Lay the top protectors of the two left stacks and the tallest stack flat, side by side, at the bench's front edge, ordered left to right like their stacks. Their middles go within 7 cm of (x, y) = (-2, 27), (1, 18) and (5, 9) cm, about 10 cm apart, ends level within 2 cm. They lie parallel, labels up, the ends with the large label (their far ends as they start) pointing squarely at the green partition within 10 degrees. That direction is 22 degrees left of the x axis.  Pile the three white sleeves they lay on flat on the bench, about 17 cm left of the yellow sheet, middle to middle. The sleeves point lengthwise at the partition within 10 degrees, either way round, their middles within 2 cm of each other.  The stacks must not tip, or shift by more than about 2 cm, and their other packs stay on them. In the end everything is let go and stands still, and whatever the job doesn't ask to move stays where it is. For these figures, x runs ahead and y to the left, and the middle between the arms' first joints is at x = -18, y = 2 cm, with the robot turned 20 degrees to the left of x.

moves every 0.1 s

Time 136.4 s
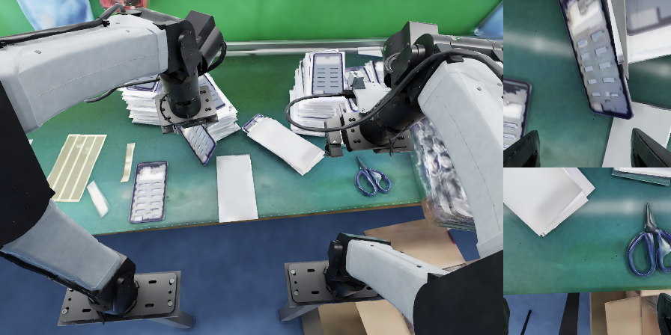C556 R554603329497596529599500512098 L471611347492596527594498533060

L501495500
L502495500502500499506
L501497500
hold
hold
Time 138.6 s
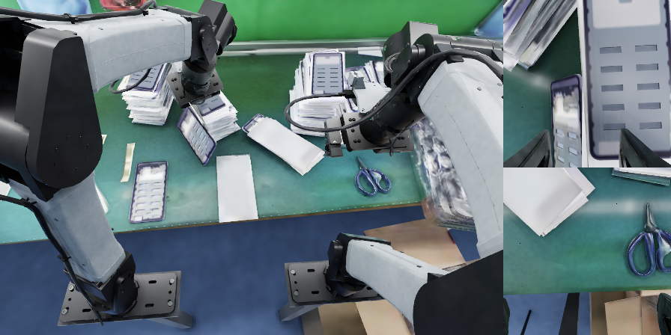C556 R554603329497596529599500512098 L469612372477586545585496552046

L493504518504498503500
L493506517503499503500
L492507517502499503500
L492508515501499503500
L494507512501499503500
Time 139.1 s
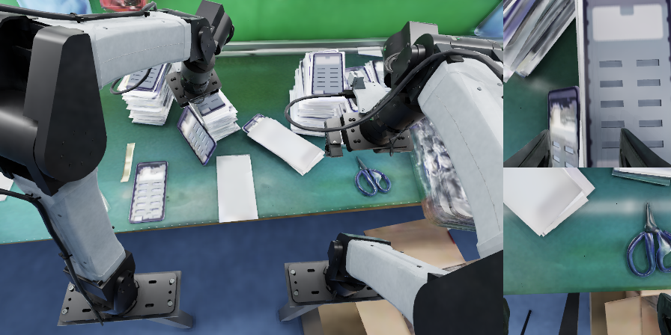C556 R554603329497596529599500512098 L468613375476586546584495554046

L496504510501500503500
L497503509501500503500
L496503509501500503500
L496503509501500503500
L496502508501500503500
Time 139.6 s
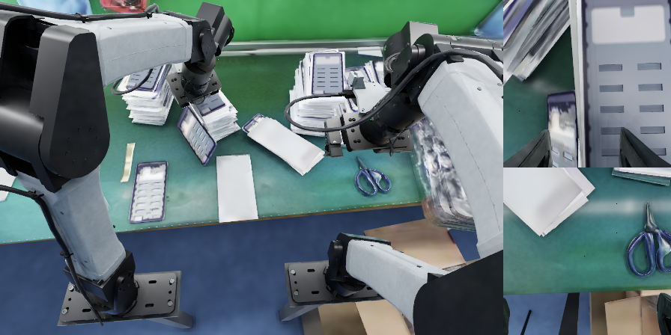C556 R554603329497596529599500512098 L467615376475585546584496554046

L497500506
L499497504
L500497502
L500499501
hold
